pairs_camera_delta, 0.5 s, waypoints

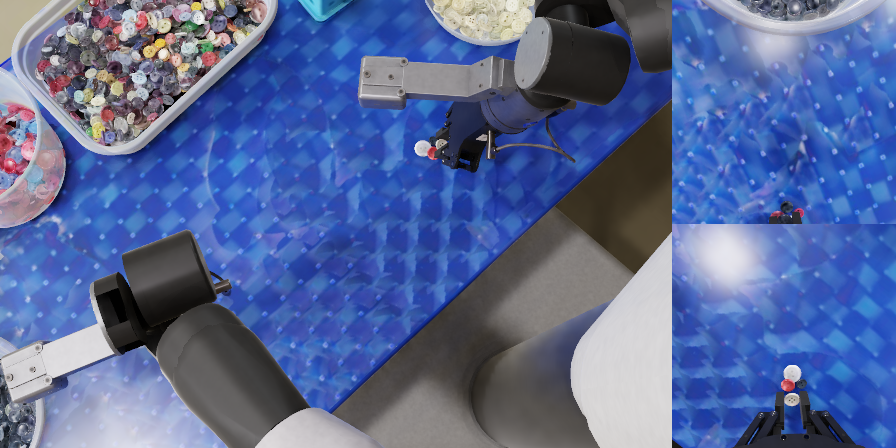R 119 -87 966, -26 18 95, 13 -97 22, 14. L -138 116 918, 1 24 97, -38 -90 22, 14. Camera 953, 0 -23 -97

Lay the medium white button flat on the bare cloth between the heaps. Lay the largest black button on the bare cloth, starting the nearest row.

R: position x=+1 y=+0 z=+0 rotation rx=+0.0 ry=+0.1 rz=+0.1 grip=-8 | L: position x=+11 y=-6 z=+1 rotation rx=-0.1 ry=+0.4 rz=+2.2 grip=-14
